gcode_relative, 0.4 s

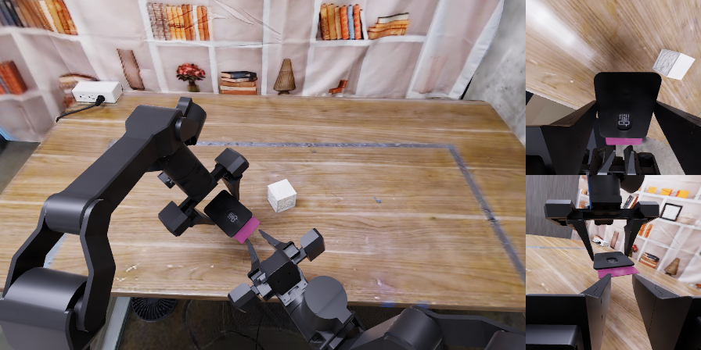R 360 44 128, 83 56 1, 54 -79 30, 24. L 427 115 130, 7 -38 -92, 67 -67 33, 60. Camera 50 28 644, 68 1 -73, 2 -100 0

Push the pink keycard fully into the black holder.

T1 G91 G1 X7.4 Y7.0 Z0.0 A-2.4 B-0.5 C3.2 S24.1
T2 G91 G1 X1.0 Y1.4 Z-0.3 A0.2 B-0.1 C0.2 S19.9
